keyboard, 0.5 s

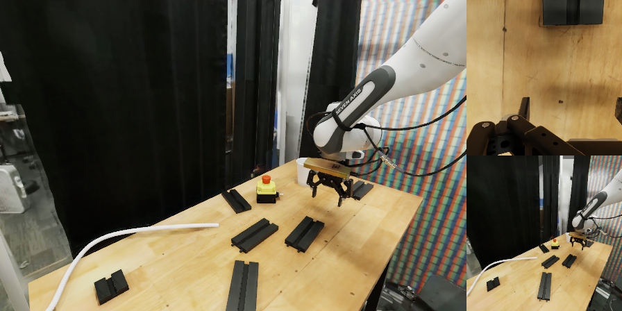R 323 447 701, -2 100 -2, -73 0 68, 88. Camera 497, -1 35 94, 100 2 0

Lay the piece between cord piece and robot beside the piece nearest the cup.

> a44 s37 q1 x1
